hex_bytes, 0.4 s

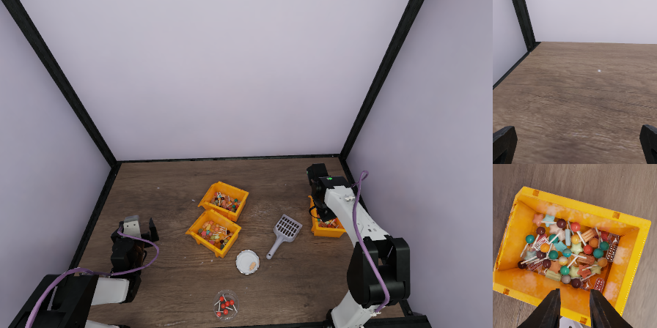R 308 738 430, 41 89 22, 23 13 -96, 20. L -383 775 395, -26 23 94, 97 5 25, 87. Camera 873, 1 75 66, 100 -1 0

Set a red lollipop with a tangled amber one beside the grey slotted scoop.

89682A8F07D477D47ED93800800800800800800000
